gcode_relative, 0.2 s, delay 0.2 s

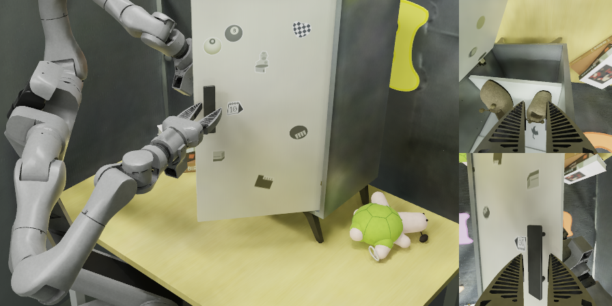R 412 -42 518, 47 88 0, -88 47 1, 50. L 478 205 447, 59 37 -71, -67 72 -18, 39. Camera 441 -1708 1419, 1 85 -53, 100 -2 0

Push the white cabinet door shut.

T1 G91 G1 X-1.7 Y9.4 Z0.5 A0.0 B0.0 C0.0 S50.2
T2 G91 G1 X-8.8 Y2.4 Z-1.1 A-0.7 B-0.2 C0.0 S39.8
